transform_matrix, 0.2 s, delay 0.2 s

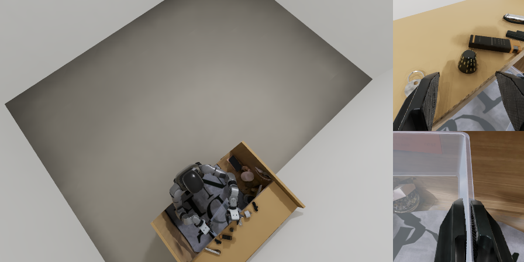R 391 -95 284, 93 22 -30, 24 -97 1, 4. L 402 56 404, 77 -54 -34, -57 -82 1, 54. Camera 28 34 1730, -21 15 -97, 59 80 0
right matrix: 0.289 0.237 0.928 0.391 0.076 -0.972 0.224 -0.095 0.954 0.005 -0.298 0.284; gripper: 0.004
left matrix: 0.287 -0.569 0.770 0.402 -0.189 -0.822 -0.537 0.056 0.939 0.009 -0.344 0.404; gripper: 0.054

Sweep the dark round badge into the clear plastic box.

right matrix: 0.280 0.232 0.932 0.392 0.061 -0.973 0.224 -0.095 0.958 -0.006 -0.287 0.288; gripper: 0.000
left matrix: 0.264 -0.574 0.775 0.400 -0.173 -0.819 -0.548 0.055 0.949 0.011 -0.316 0.415; gripper: 0.053
